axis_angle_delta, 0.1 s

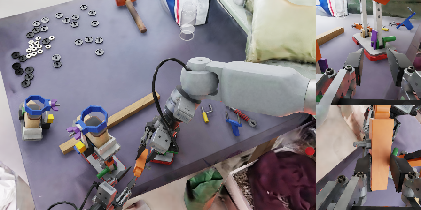R 470 -65 168, -15 63 -76, 67 63 39, 25. L 482 -35 73, 48 -87 -9, -88 -48 0, 34. Camera 107 52 1030, 50 -23 -84, -42 -91 0

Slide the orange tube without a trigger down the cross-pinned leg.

right position: -1.4 0.5 0.5; rotation: 0.66 0.50 -0.56 8.2; gripper: 0.8
left position: -0.6 0.8 0.9; rotation: -0.77 0.42 -0.48 0.2; gripper: 3.4
